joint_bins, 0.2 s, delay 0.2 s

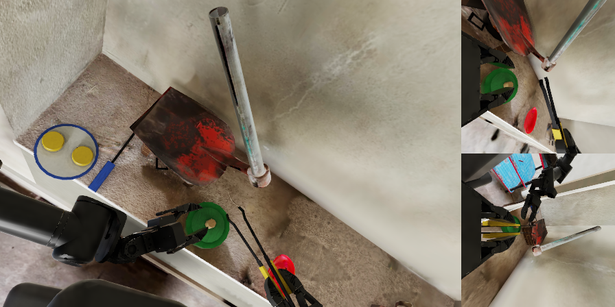R joints 111 -60 -51 -113 -53 -46 31, 229 -383 217, 68 65 -34, 69 -73 0, 32. L joints -51 25 -101 -109 48 10 39, 338 -194 120, 55 -76 -34, -83 -55 -13, 50. Camera 144 53 1004, 40 -29 -87, 19 -90 39

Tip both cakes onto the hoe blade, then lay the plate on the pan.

128 128 128 128 128 128 128 76 122 142 118 114 115 137 137 135
